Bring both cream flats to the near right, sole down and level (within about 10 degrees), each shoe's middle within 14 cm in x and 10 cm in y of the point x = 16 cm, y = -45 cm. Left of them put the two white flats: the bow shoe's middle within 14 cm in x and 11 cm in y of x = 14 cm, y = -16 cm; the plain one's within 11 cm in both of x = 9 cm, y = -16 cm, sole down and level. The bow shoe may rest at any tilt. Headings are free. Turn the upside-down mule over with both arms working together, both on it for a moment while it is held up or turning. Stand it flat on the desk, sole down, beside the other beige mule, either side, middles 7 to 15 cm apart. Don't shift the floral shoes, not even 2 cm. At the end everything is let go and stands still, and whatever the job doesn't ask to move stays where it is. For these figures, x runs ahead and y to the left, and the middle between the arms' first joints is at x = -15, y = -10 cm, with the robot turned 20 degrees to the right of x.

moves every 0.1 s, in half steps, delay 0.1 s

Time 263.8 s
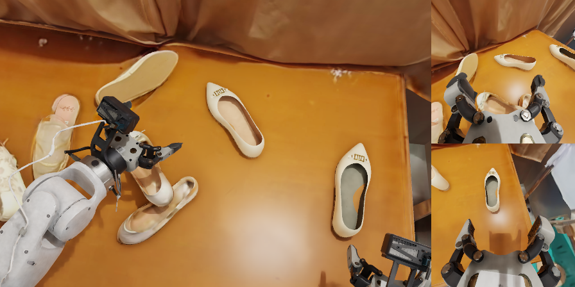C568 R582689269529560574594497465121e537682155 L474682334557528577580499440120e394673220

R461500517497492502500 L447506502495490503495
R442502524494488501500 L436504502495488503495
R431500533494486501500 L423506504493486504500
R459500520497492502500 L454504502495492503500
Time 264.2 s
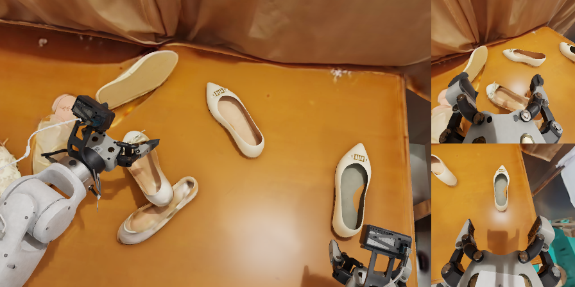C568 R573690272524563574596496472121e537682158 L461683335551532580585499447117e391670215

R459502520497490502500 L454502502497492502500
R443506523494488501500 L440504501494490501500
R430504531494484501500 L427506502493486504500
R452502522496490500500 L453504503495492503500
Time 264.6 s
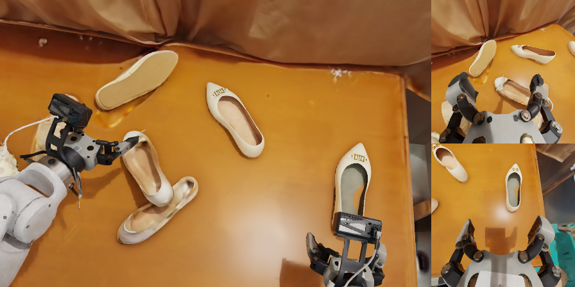C568 R562690277518566573598497480121e537683162 L450684335544536582588498453116e389668212

R454502521496490500500e512500521 L454504502495492503495
R441504526494488501500e513498529 L438504502495488503495
R432504530492484502500 L427504502493486504500
R454502521496490500500 L452504501495492503500
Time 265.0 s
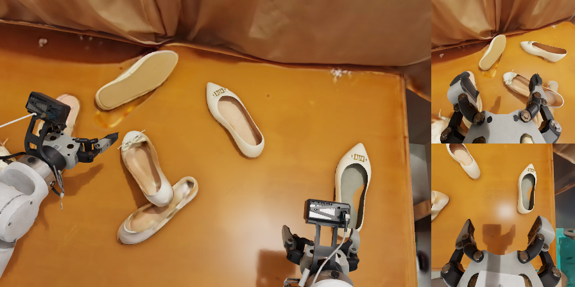C568 R553691281512569572599497486121e538683167 L441684336539540583591498458112e387667210

R454500521496490500495 L459502502497492502500
R442504524492486502495 L452504501495490503500
R430502531492484502500 L440504501495490503500
R454502521497490502500 L459502502497494502500
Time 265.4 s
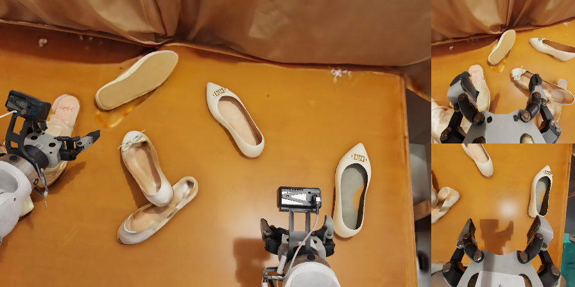C568 R540692286504573569600498497117e537683174 L429685337532544584594498466112e386665208

R454502521497490502500e512494528 L466506502497494502495
R441504526494486501500e512492539 L465504500496494500495
R433504529493484500500 L458504500495492503500
R454502521496490500500 L472504500497494502500
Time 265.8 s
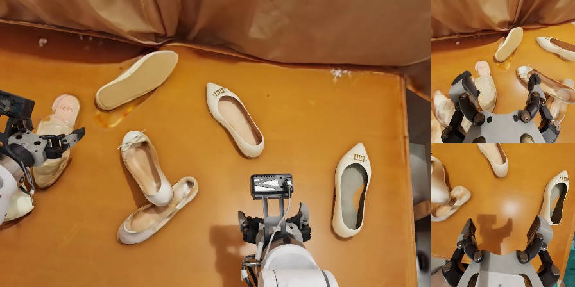C568 R529693291497575566600499505116e538682181 L421685337527546584595498470108e385664207

R454502521496490500500 L479502501
R443504525494486501500 L475504501498496501500
R429502529492484502500e501486551 L469504500497494502500
R454502521494490501500e510488536 L479502501
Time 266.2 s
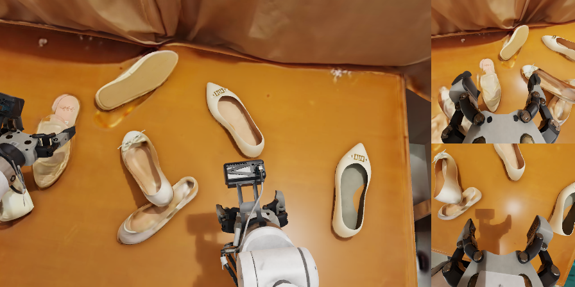C568 R520693295492577563599500513116e535681187 L417686337525547585596499472108e385664207

R457500521495488499500 L482502501498496501500
R443504525494486501500 L481502500
R429502529494484501500 L478504499498496501500
R455502518496490500500 L486504499
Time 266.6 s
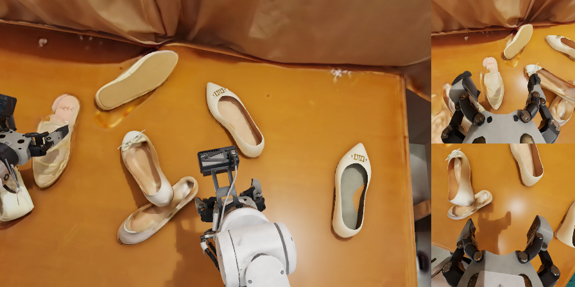C568 R509694299486580558598502521116e535678196 L413686337522549585597499475108e384663207

R453502519494490501500e506482536 L488504500
R442506524492488502500e506474548 L486502499497498502500
R434500530495484499500 L483502499
R457500521497490499500 L488500500
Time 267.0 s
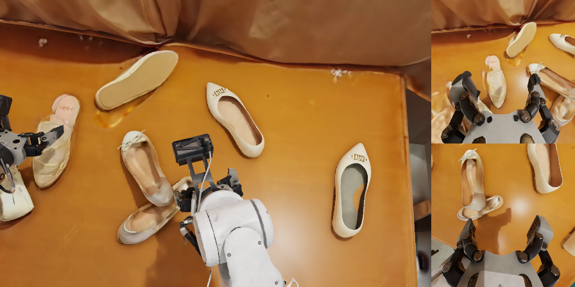C568 R496695304479583552595505530116e534674205 L410686337520550584597499477108e384663207

R454500521496490500500 L491502501500498500500
R440504525494488501500e497466549 L491502501
R429502529492484502500e496458556 L488500500498496501500
R463502520496490498500 L493502500
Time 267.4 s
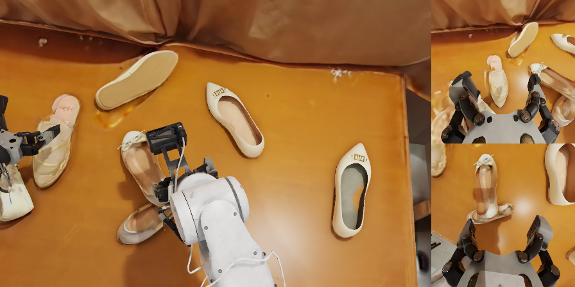C568 R484696309474585546592508538116e531669213 L408686337519550584598499478108e383663207

R459500520497492499495 L494500501
R448504522494490501495e492460540 L494500501
R448500522494488501500e496456544 L493500500
R472500519498492497500 L496500500
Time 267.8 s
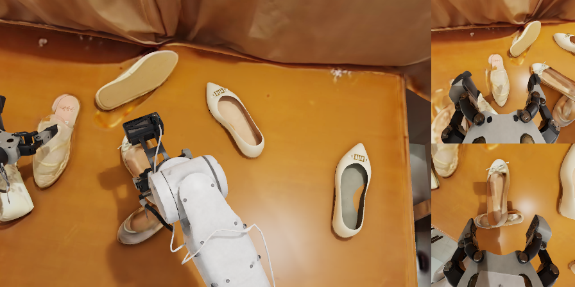C568 R474697313469586540589511544112e529662220 L407687338518551584598500479108e383663207

R478500513 L493500500500498500500
R479500508498496501500e505476520 L491500501
R481500507498494501500e512472523 L488500500498498501500
R490502511 L488502500
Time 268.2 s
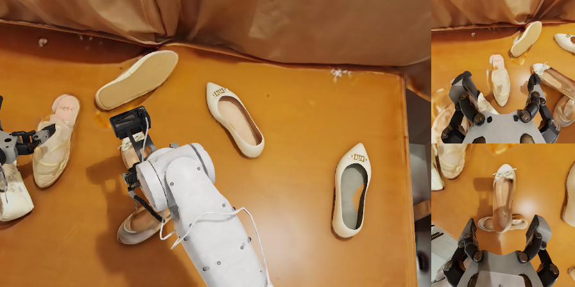C568 R469697315467587538587512548112e528657225 L405686338518551584598500480108e383663207

R495502508 L493502500
R489500505498496501500 L493502500
R487500506e508476516 L493502500498498501500
R488498507e510474517 L493502500
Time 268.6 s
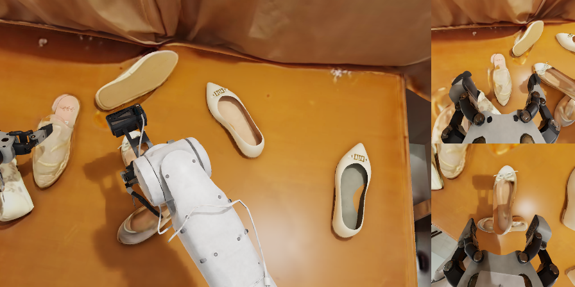C568 R467697316467587536586512550112e527654227 L404687338517552584598500480108e383663207

R496500509500498496500
R492504507
R486500504500496500500
R492500502e505486509
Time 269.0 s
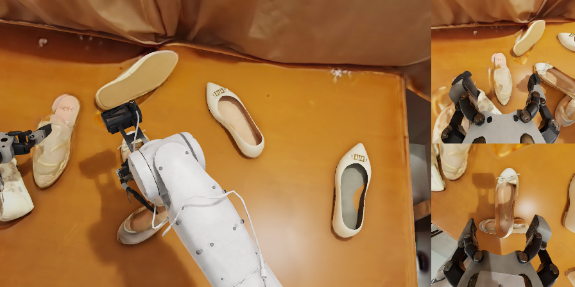C568 R465697318467588535586512550112e528650230 L403687338516552584598500481108e383663207

Re509488506
R507500503
R504502502
hold
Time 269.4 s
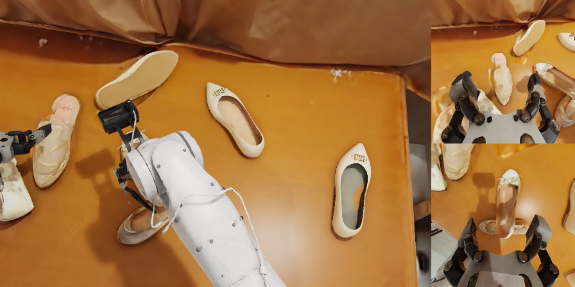C568 R464697318466587535585512551112e528648231 L403687338516552584598500481108e383662207

hold
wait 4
R497522502
R494546506
R495562503
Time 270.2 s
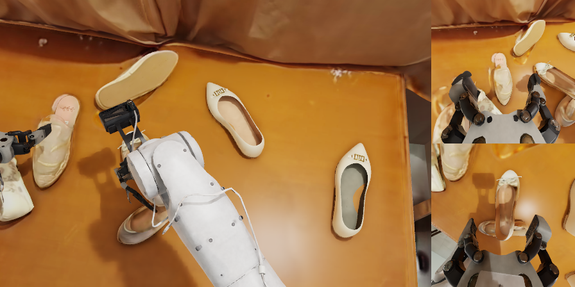C568 R464700319466587536585512552112e527649231 L403687338516552584598500481108e383662207

R497558502
R497546502
R497536502
R497530499
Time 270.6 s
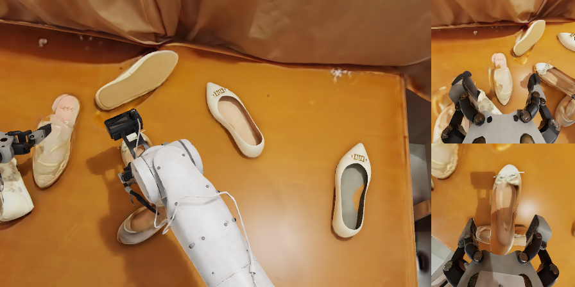C568 R463710320466587535585512551112e524650230 L403687338516552584598500481108e383662207

R499528498
R497522499
R497518499e500492504
R497516499e500492504
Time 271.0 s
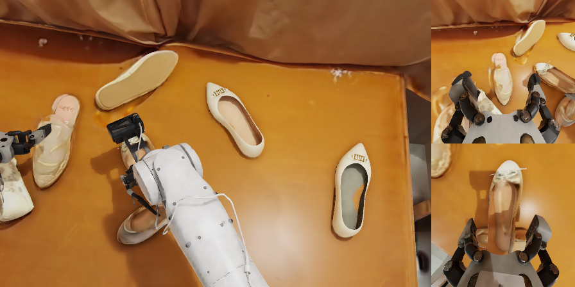C568 R463715320466587535585513551112e522650230 L403687338516552584598500481108e383662207

R504514502
R500514500
R497512499
R499510498500502500460
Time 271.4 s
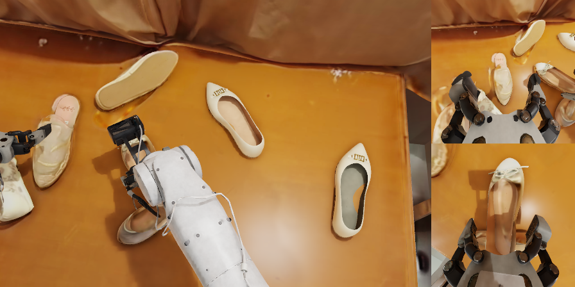C568 R463718320466587535585512551112e521649230 L403687338516552584598500481108e383662207

R499504498500502500460
R499500498500500500460
R500500500500500500460
R503502501500500500460
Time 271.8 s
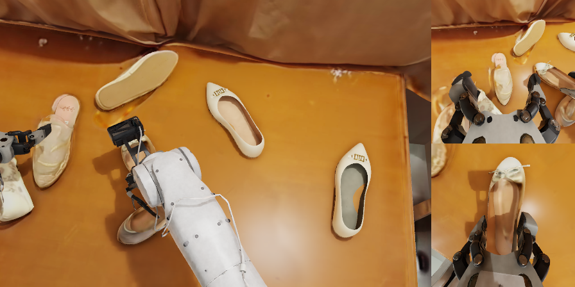C568 R462718320466587536585512551068e521649230 L403687338516552584598500481108e383662207

R503502501499500498460
R502502499499500498460
R502502499500500500460
hold
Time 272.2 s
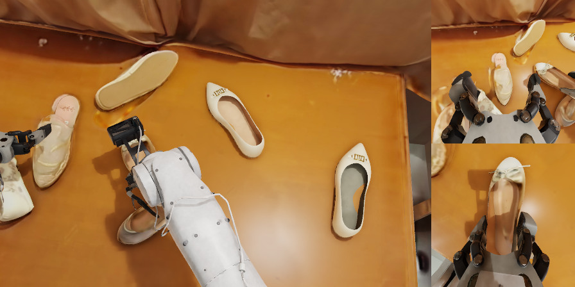C568 R462718320466587535585512551066e521649230 L403687338516552584598500481108e383662207

hold
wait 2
R502470499
R502438499
R515412491504506502490
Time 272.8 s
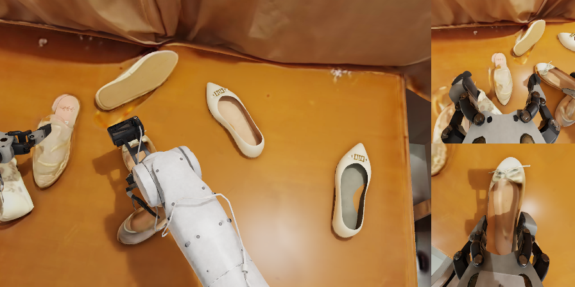C568 R463715319467588535585512551066e523650230 L403687338516552584598500481108e383662207

R531404479505512504490
R550444467506516506490
R553478463509516506490
R556502454505518504490
